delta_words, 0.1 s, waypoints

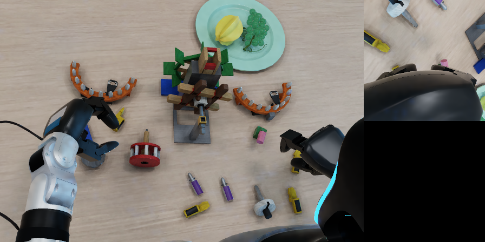R 354 649 247, -30 94 15, -74 -33 58, 24, tips -34 69 133, -34 98 125, -59 42 53. L -12 615 250, 86 52 3, -5 3 100, 25, tips 25 67 118, 25 100 120, 54 44 49. Camera 728, 17 89 42, 98 -19 0

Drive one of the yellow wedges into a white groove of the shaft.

R right 26 down 17 near 25 tipaway 12 ccw 6 tipright 15 close 1t500501500i501499500 L left 1 near 1 cw 1 open 6t500501500i500499500
